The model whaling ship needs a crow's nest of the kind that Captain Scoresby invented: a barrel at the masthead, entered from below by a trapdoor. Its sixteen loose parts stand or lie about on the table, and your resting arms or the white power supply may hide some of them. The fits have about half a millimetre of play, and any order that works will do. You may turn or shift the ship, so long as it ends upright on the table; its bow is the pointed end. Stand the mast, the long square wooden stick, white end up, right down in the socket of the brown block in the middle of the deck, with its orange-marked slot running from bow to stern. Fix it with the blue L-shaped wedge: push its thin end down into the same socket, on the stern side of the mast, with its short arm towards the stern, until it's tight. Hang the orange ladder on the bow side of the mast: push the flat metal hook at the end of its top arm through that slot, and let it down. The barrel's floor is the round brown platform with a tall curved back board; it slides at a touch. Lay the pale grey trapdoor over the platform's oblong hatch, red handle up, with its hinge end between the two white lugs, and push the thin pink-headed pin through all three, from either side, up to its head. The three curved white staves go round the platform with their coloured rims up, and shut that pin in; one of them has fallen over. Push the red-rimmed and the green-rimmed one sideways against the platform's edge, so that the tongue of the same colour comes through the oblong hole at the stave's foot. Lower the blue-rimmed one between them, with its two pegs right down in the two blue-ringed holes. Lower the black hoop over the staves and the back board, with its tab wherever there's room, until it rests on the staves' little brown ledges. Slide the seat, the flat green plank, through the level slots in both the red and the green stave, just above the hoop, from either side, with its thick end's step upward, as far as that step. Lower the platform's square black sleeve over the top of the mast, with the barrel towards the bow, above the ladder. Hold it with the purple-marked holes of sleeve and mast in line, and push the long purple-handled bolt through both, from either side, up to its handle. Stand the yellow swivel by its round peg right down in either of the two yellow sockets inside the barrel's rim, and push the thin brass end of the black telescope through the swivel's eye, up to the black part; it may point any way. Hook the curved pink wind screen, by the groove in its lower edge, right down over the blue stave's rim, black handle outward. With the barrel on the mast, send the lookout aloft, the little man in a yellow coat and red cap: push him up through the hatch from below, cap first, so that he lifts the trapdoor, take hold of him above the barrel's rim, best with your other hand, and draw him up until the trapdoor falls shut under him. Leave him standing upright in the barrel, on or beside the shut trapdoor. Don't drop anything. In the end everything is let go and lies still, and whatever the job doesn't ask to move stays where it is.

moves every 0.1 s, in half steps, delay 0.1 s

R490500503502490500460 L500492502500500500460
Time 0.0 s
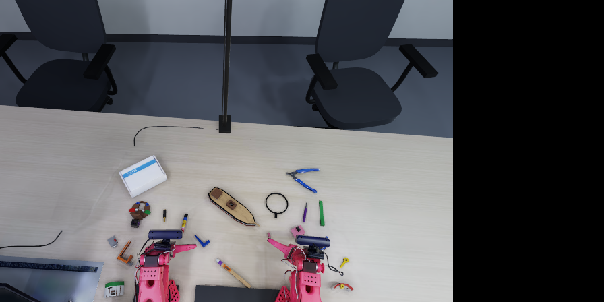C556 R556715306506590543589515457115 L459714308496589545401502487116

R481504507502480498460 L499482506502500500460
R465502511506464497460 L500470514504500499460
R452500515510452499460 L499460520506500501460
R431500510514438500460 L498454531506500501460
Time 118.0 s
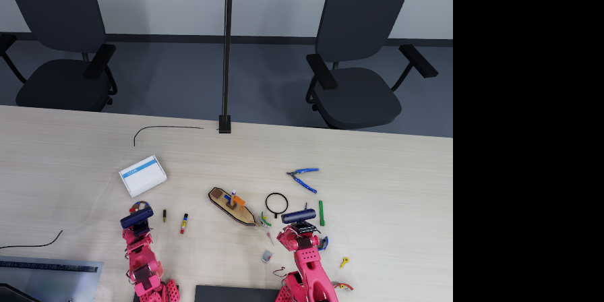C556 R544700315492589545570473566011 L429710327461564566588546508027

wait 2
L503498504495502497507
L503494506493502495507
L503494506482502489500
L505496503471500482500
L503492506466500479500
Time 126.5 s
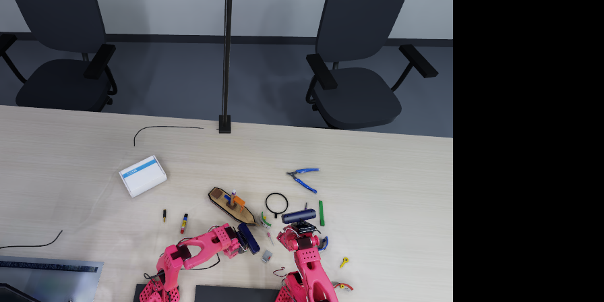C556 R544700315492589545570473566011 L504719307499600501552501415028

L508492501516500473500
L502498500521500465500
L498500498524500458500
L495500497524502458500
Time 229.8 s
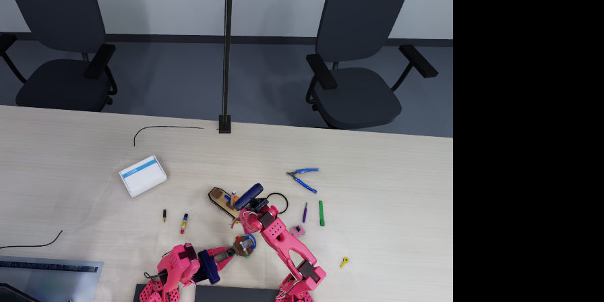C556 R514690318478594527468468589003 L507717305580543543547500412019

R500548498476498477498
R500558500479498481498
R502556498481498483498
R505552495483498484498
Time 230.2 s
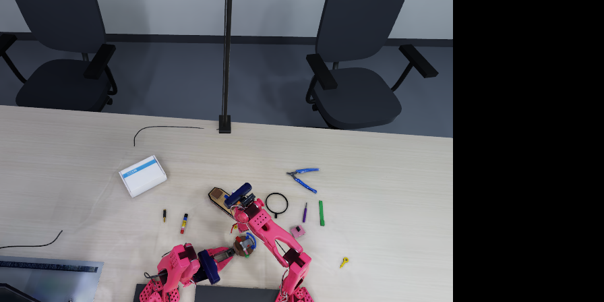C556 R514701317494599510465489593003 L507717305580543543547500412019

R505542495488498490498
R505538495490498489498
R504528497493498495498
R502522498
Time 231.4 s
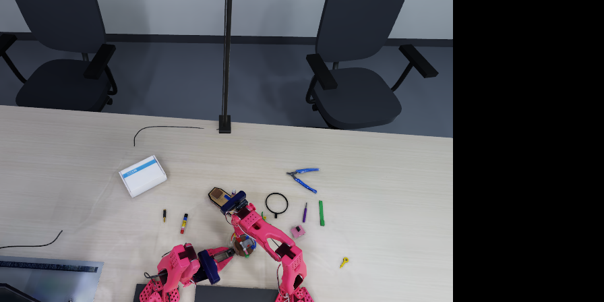C556 R515713317501600503463498593003 L507717305580543543547500412019

R502498498
R502494498
R503496495
R505498493
R507500491
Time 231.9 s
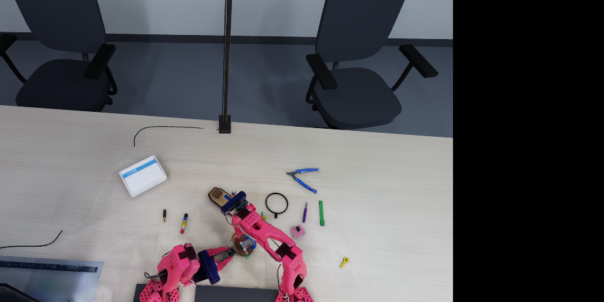C556 R516713316501600502463499593003 L507717305580543543547500412019

R507500491
R509502491
R507502491
R509506491495500497498
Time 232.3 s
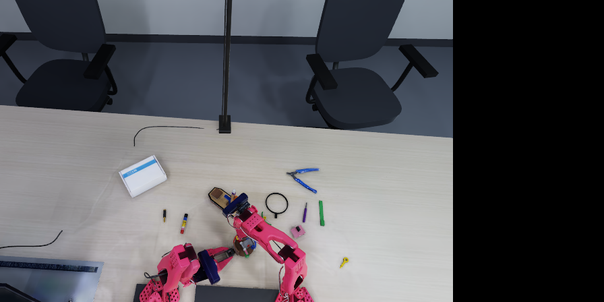C556 R517713314501600502463498593003 L507717305580543542547500412019

R511508490493500493498
R507506491495500495498
R503502495
R505502495
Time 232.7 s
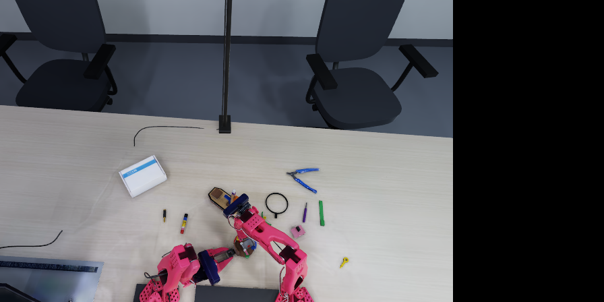C556 R517713314501600502463498593003 L507717304580543542546500411019

R503502495
R503502495
R503502495
R503502495
R504502497
R504502497
R504502497
L502498500
L503500495498502500490
L504500497
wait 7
R500500500500500500514
R500500500500500500508
R500500500500498500505
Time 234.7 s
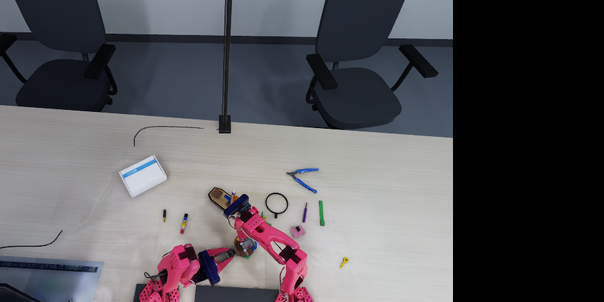C556 R517713314501600501463499593011 L507717304580543542546500411019

hold
hold
hold
hold
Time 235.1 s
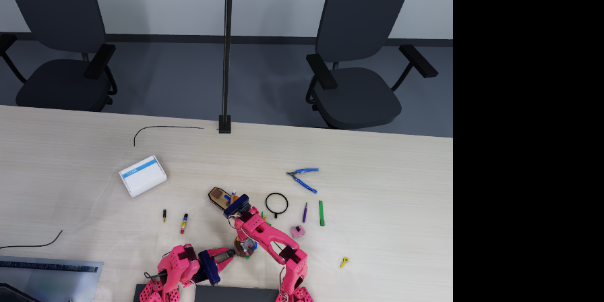C556 R518713314502600501463500593011 L508717304580543541546500411019

hold
R499494504502504502500
R497492509502508502500
R497478509502508502500
R494464511507506505500
R492462511509512507500
R494466511507520507500
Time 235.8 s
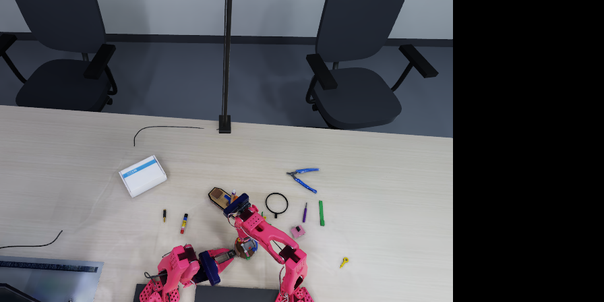C556 R518710313505600497467504594011 L508717304581543540545500411019

R494476517512542510500
R497486521516564514500
R500490526517576516500
R502494526515582518500
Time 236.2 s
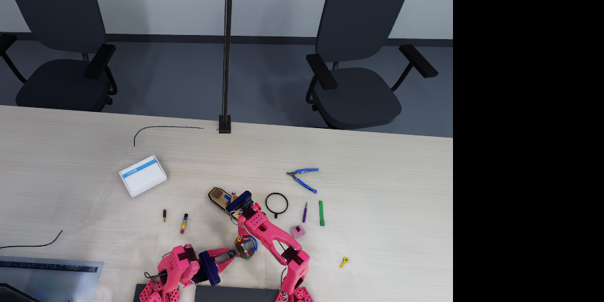C556 R519708314502600501505499600011 L508717304581543540545500411019

R502492526515586520500
R502492528515588520500
R504492528513588520500
R506490527513588522500
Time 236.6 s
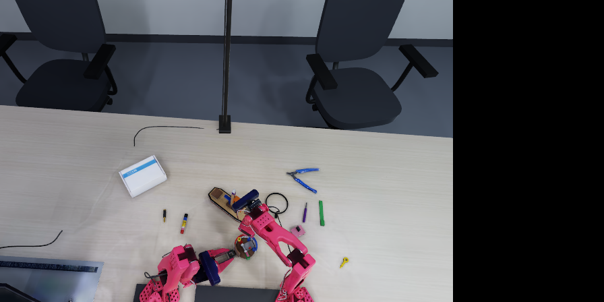C556 R520709317496600508565496576011 L508717304581543540545500411019

R506488527514588524500
R508490527512586525500
R510490529510586527500
R510488529510588529500
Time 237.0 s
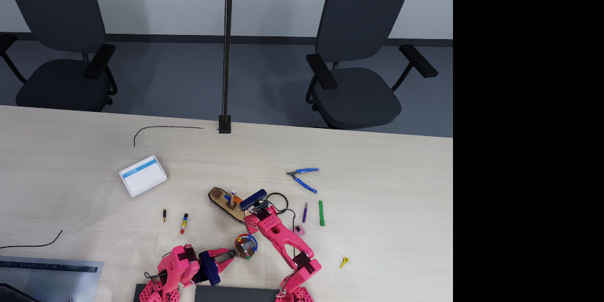C556 R523708321491598517598505521011 L508717304581543540545500411019

R512488527510586529500
R512488527509584531500
R514486526509586531500
R516486526509584533500
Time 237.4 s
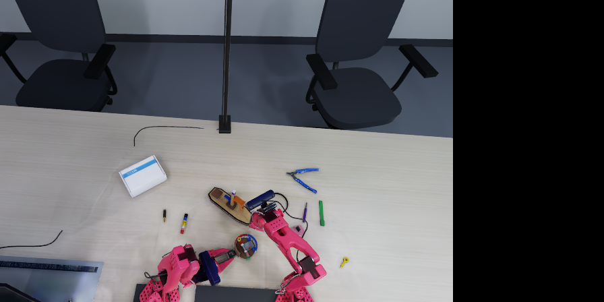C556 R526708324488596525588522459011 L508717304581543540545500411019

R518486524509584535500
R517486522510584537500
R517488522510582537500
R519488521508582539500
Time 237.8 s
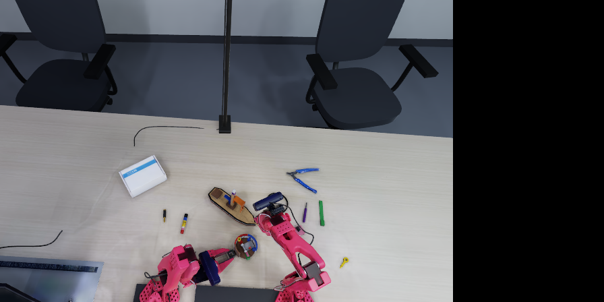C556 R530708326485593534541538417011 L508717304581543540545500411019

R521486519508582539500
R521486519508580541500
R521488517508580543500
R521486517508578543500
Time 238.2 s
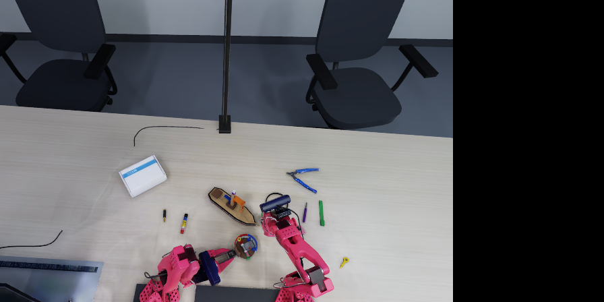C556 R535708328484588544468538413011 L508717304581543540545500411019

R518486515510564539500
R516486514511554533500
R512488510508538525500
R508486513509526517500
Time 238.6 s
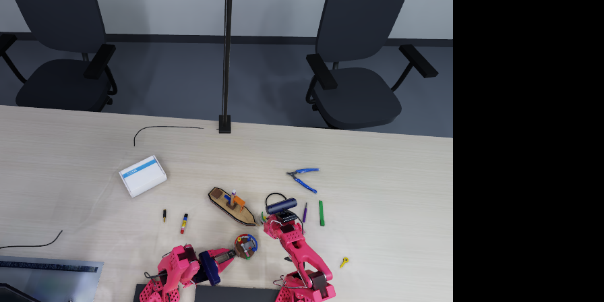C556 R537708328485586549437530428011 L508717304581543540545500411019

R504486514510514511500
R500486514511506506500
R500484512511506504500
R500484512509504505500
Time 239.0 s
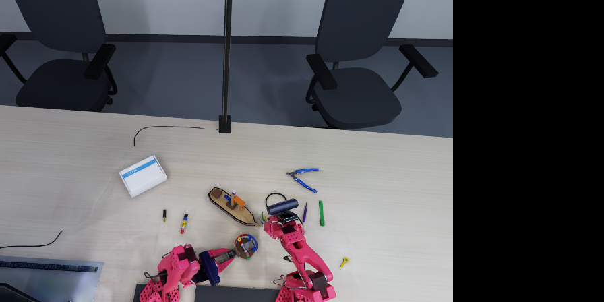C556 R538708328485585550433528432011 L508717304581543540545500411019

R500486512509504505500
R500486512511504504500
R501488510507504503500
R501492506
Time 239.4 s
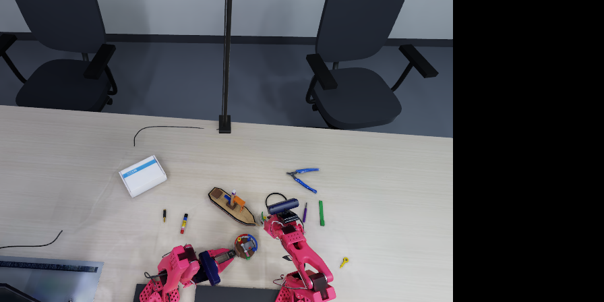C556 R538707329484584552432529433011 L508717304581543540545500411019

R500496502
hold
hold
hold
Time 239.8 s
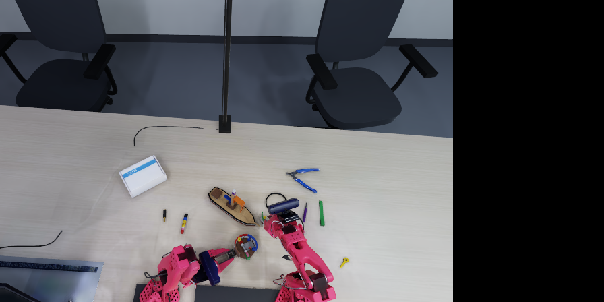C556 R538707329484583553431529434011 L508717304581543540545500411019

hold
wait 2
R498504498490498498507
R495508497479498493507
R495510493462498489505
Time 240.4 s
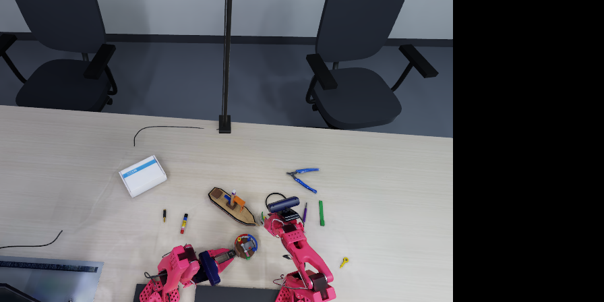C556 R538706330485586550431527433016 L508717304581543540545500411019

R495508491449500485500
R495504495453500485500
R493504495457498486500
R493504493464498489500
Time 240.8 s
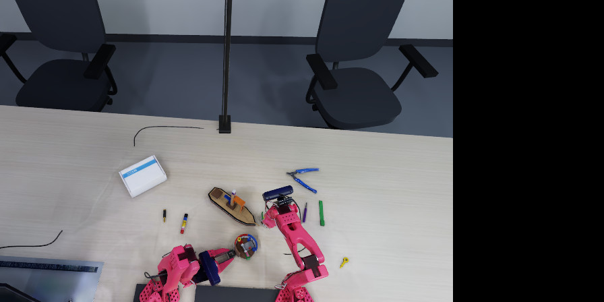C556 R538707329496599517432509428017 L508717304581543540545500411019

R491504493472496490500
R493510495481496493500
R495514497487498496500
R497520494491498497500
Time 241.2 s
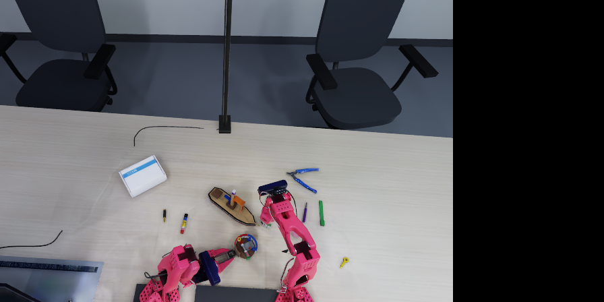C556 R538709328501600503432502427017 L508717304581543540545500411019

R499526496496500499500
R499524496
R499520494
R500512498498496500500
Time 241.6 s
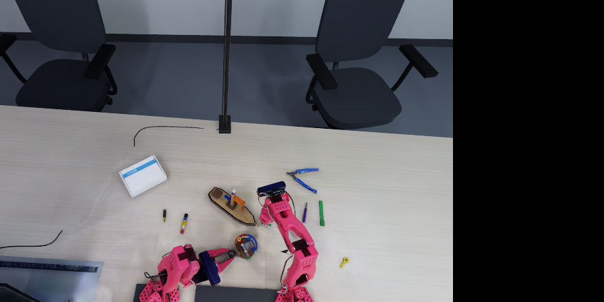C556 R538712328501600502432502427017 L508717304581543540545500411019

R502508500
R502506500
R502504502
R504504501
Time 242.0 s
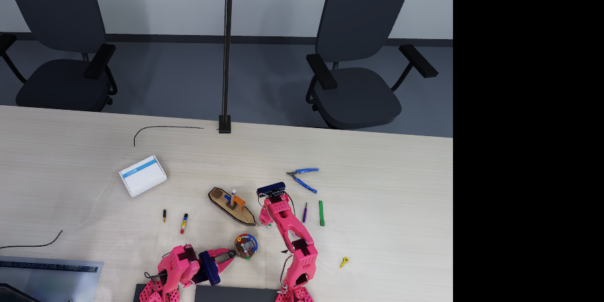C556 R538713328501600501432502427017 L508717304581543540545500411019

hold
hold
hold
R500504498
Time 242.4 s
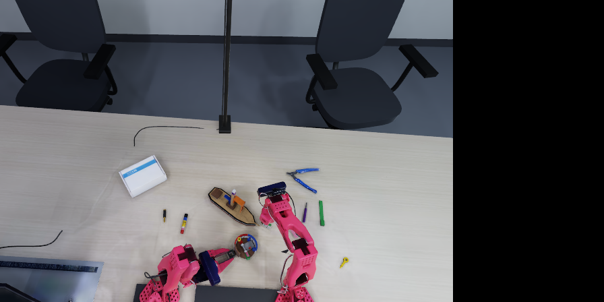C556 R538713328501600501432501427017 L508717304581543540545500411019

hold
hold
R500500498500498500483
R500500498500498500483
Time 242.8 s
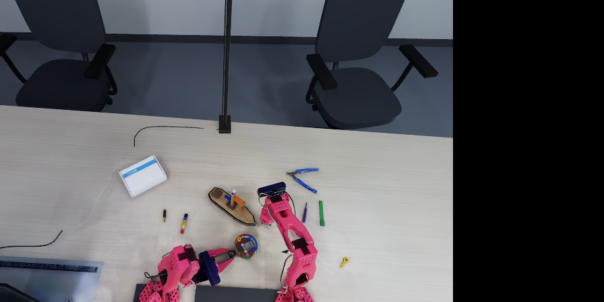C556 R538713328502600500433501426008 L508717304581543540545500411019

R500500500500500500492
hold
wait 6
R498490500
R498478502504500501498
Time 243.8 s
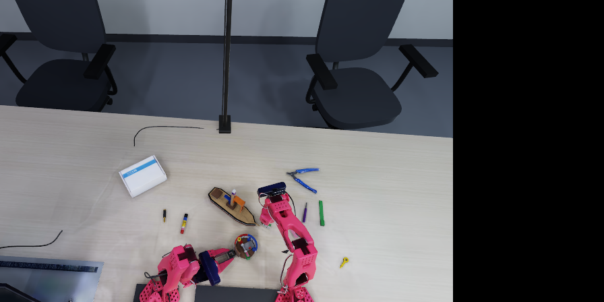C556 R538713329501600501433502426003 L508717304581543540545500411019

R496464499504496501498
R493454493504492501498
R489444477510482502498
R486436462515474506498
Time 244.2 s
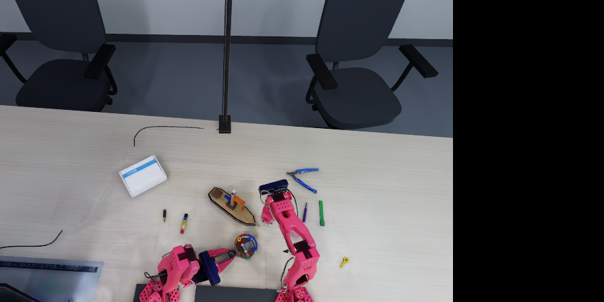C556 R537702327499600509439506421003 L508717304581543540545500411019

R486442447517464506498
R489450441519460505498
R484468444523452505498
R478486449525444504498
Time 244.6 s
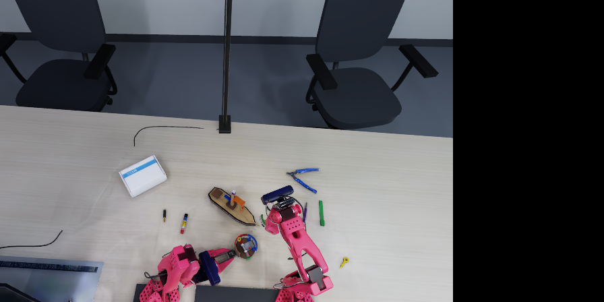C556 R535692317491597522461517409003 L508717304581543540545500411019

R471508454527436502498
R466520461531430503498
R464532461531430502498
R462536463530430500498
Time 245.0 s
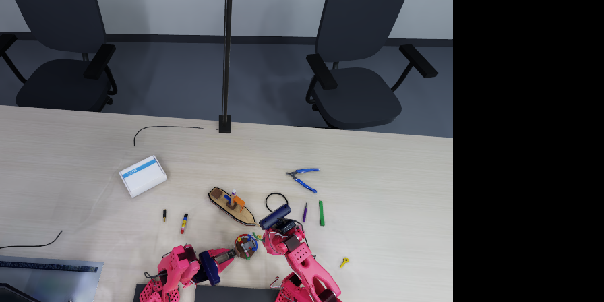C556 R528695308473590535508539408003 L508717304581543540545500411019

R469536468526440498498
R474532474522452501498
R481522481516466502498
R488514486510478501498
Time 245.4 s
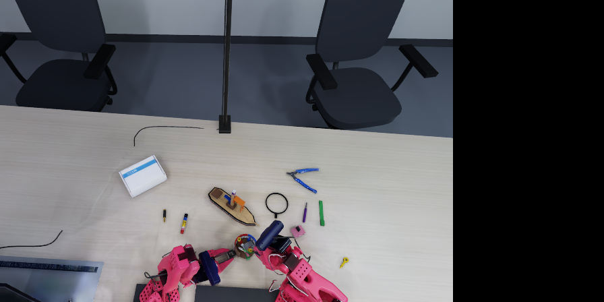C556 R523701303460583538538553424003 L508717304581543540545500411019

R493508493506488499498
R497502496
hold
hold
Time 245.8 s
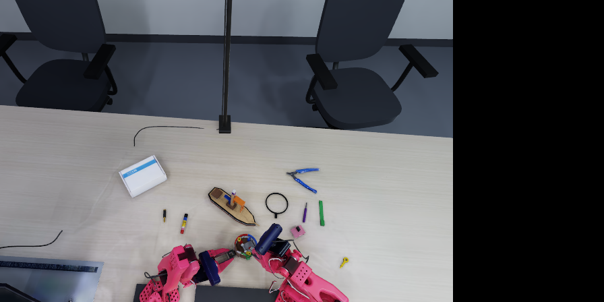C556 R522702302458582538542555428003 L508717304581543540545500411019

hold
hold
hold
hold
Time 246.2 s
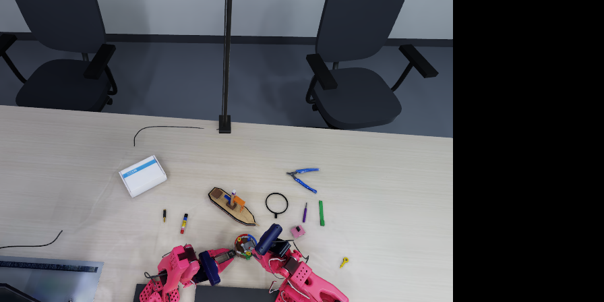C556 R522702302457582538542555428003 L508717304581543540545500411019

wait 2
R502496498495500495498
R504488497490500489498
R504476497483500482498
R502470498480502477498
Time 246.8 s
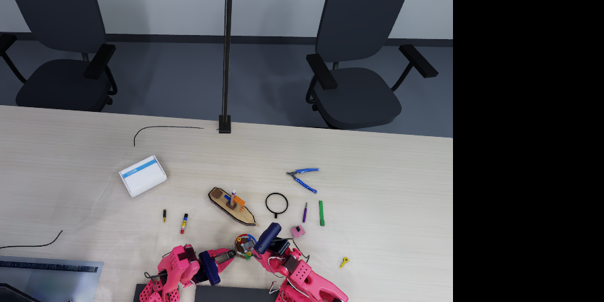C556 R523700302464588532546547424003 L508717304581543540545500411019

R500482500473500470498
R500496502468500464498
R500510500470500464498
R498520500471500466498
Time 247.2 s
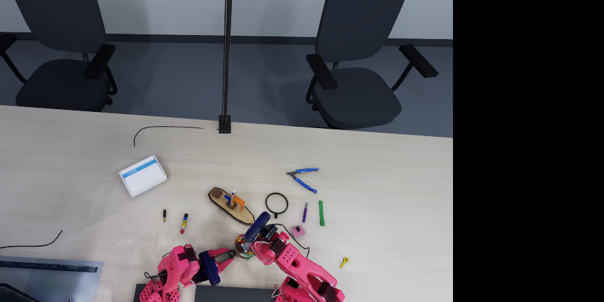C556 R523699301488599512554517418003 L508717304581543540545500411019

R498530500480500477498
R498536502490500487498
R500536502495502495498
R502536498
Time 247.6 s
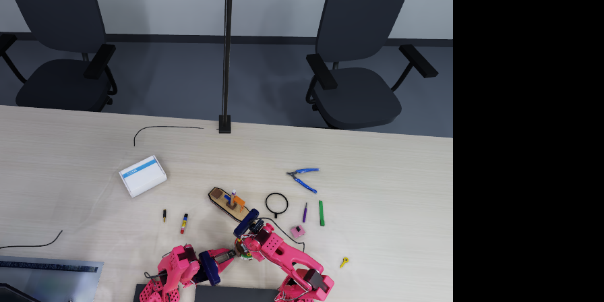C556 R523706301500600501555501417003 L508717304581543540545500411019

R500528500
R502522500
R502520500
R500520500
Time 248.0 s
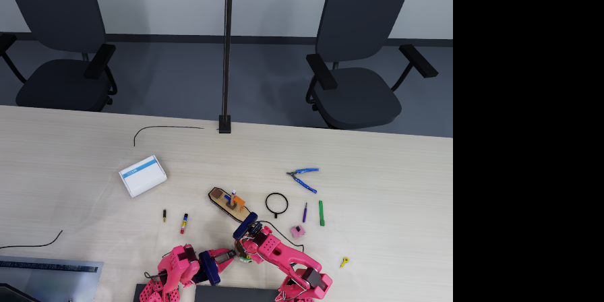C556 R523711301500600501556501417003 L508717304581543540545500411019

R500516502
R502514502
R502508502
R502504502
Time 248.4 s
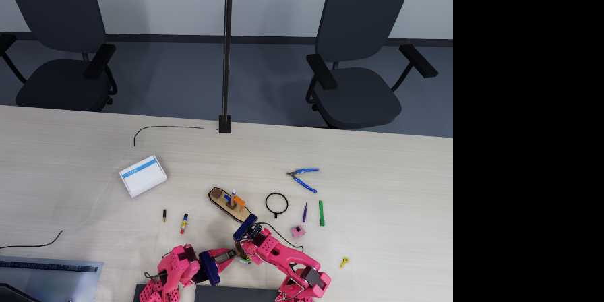C556 R523713301500600501556501417003 L508717304581543540545500411019

hold
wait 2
R499500506500504500498
R497500509502506502498
R498500510
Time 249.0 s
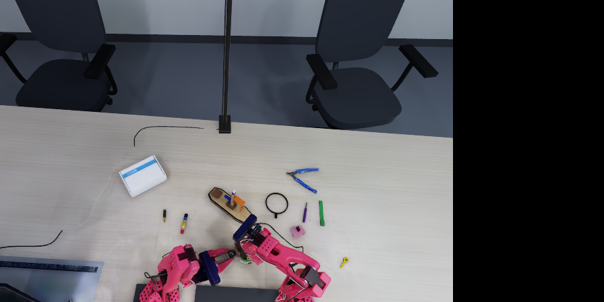C556 R523713301501600501556500417003 L508717304581543540545500411019

R498500512
R496500517
R496500517
R496500517
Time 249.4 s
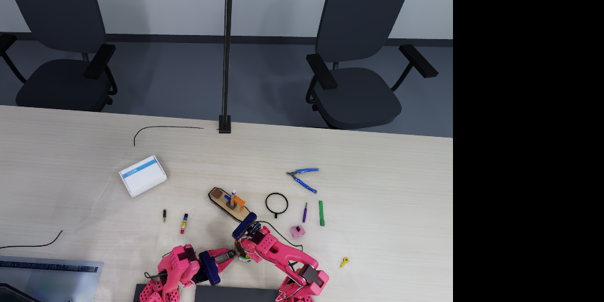C556 R523713303500600501555501416003 L508717304581543540545500411019

R500500500500500500498
R500500500
hold
hold
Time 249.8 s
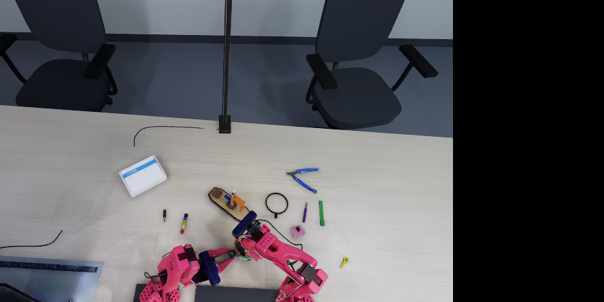C556 R523713303501600501555500417003 L508717304581543540545500411019

R499500504
R497498507
R496498511
R496498513502500502498
R494494513505500505498
R492492515507502507498
R492492513507502507498
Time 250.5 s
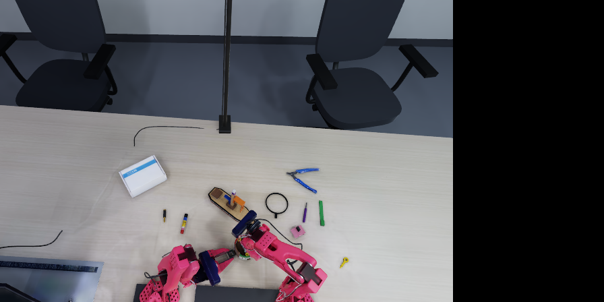C556 R522713304501600501555500417003 L508717304581543541545500411019

R494494513505502505498
R494494513505502505498
R494494511505502505498
R494494513505502505498
R494494511505502505498
R495494509505502505498
R497498507
